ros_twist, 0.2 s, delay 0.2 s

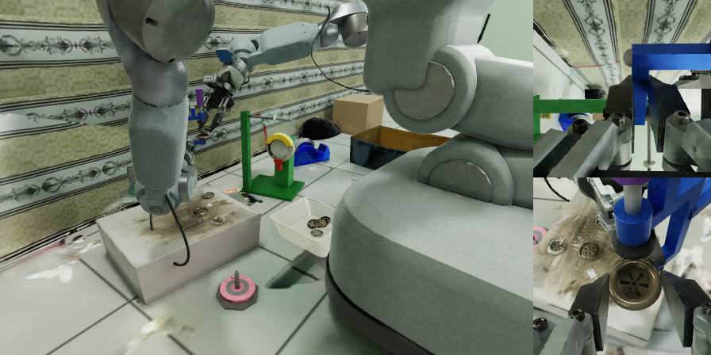R 477 182 286, -26 72 -64, 94 34 0, 36. L 483 226 251, 71 -71 -1, 0 -1 100, 10. Camera -261 684 518, 64 -65 -40, -71 -70 0

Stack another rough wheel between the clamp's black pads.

right_twist: {linear: {x: -0.003, y: 0.003, z: -0.001}, angular: {x: 0.00, y: 0.00, z: 0.00}}
right_gripper: {position: 0.025}
left_twist: {linear: {x: 0.000, y: 0.000, z: 0.000}, angular: {x: 0.00, y: 0.00, z: 0.00}}
left_gripper: {position: 0.000}
